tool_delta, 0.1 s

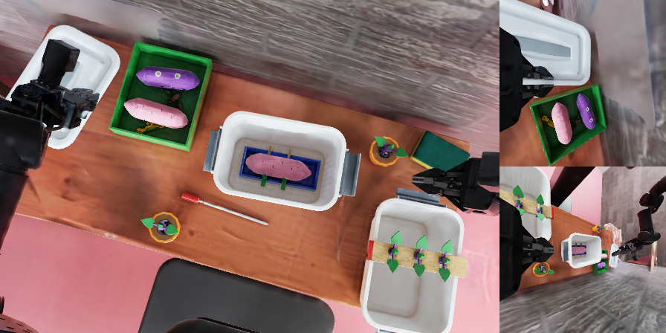R 294 825 117, -72 67 18, 23 -1 97, 0. L -329 972 312, 24 87 43, 88 -1 -48, 10. Camera 1049, 0 99 17, 100 0 0

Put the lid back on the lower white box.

R500500500500500500500 L521523455493499513490
